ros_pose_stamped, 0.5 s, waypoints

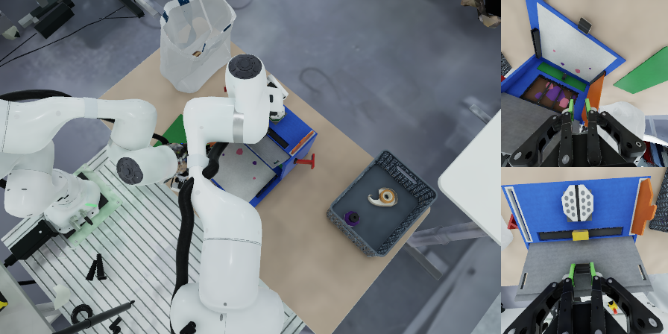R 543 12 256, 6 -1 -100, -2 -100 0, 27. L 438 83 167, 64 -4 -77, -37 86 -35, 24. Camera 255 -259 1183, 21 20 -96, 68 -73 0
right_pose: {position: {x: 0.5433, y: 0.0117, z: 0.2563}, orientation: {x: 1.000, y: -0.009, z: 0.030, w: 0.003}}
right_gripper: {position: 0.0267}
left_pose: {position: {x: 0.4375, y: 0.0828, z: 0.1672}, orientation: {x: -0.242, y: 0.909, z: -0.107, w: 0.321}}
left_gripper: {position: 0.0235}

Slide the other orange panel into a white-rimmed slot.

right_pose: {position: {x: 0.5433, y: 0.0119, z: 0.2565}, orientation: {x: 0.999, y: -0.009, z: 0.030, w: 0.003}}
right_gripper: {position: 0.0001}
left_pose: {position: {x: 0.4432, y: 0.1207, z: 0.2033}, orientation: {x: -0.072, y: 0.946, z: -0.038, w: 0.314}}
left_gripper: {position: 0.0234}
